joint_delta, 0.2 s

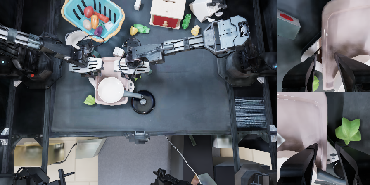R joints 2 29 -7 6 55 90, -51 52 49, -10 20 -97, -1 -98 -20, 29. L joints -5 -14 56 -10 31 -86, -48 196 52, -12 -29 -95, 0 -96 29, 29. Camera -304 5 1036, 18 0 -98, -1 -100 0

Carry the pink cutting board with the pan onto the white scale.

R501466477497537505501 L500461479517567483501
